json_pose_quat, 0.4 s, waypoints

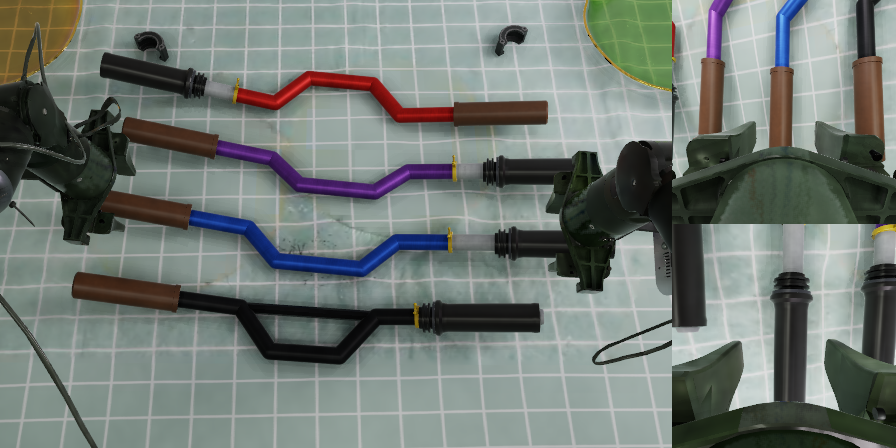R 343 -246 101, 19 10 -98, 98 -5 18, 59. L 400 249 93, 16 -16 -97, -97 13 -18, 59. Camera 0 8 858, 43 -1 -90, -1 -100 1
{"right": {"position": [0.343, -0.246, 0.101], "rotation": [0.027, 0.718, 0.688, 0.104], "gripper": 0.059}, "left": {"position": [0.400, 0.249, 0.093], "rotation": [0.009, -0.651, 0.750, -0.115], "gripper": 0.059}}

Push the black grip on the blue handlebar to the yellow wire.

{"right": {"position": [0.359, -0.244, 0.048], "rotation": [0.032, 0.721, 0.684, 0.109], "gripper": 0.060}, "left": {"position": [0.415, 0.247, 0.041], "rotation": [0.021, -0.647, 0.754, -0.113], "gripper": 0.060}}
